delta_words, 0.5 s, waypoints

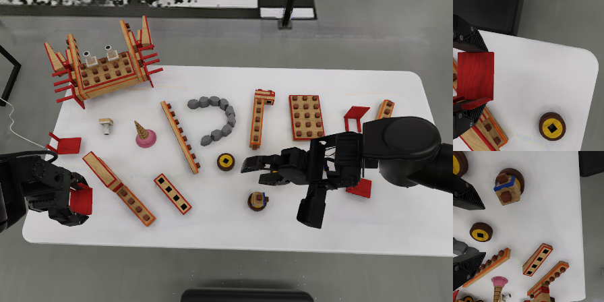R 66 641 208, -65 75 13, -72 -66 21, 63. L -352 653 135, 0 100 0, -16 0 99, 65. Camera 740, 0 92 39, 100 0 0

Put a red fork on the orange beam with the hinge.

R left 24 down 22 away 24 tipaway 22 ccw 24 tipright 12 open 6 L right 56 up 26 away 8 cw 35 close 41
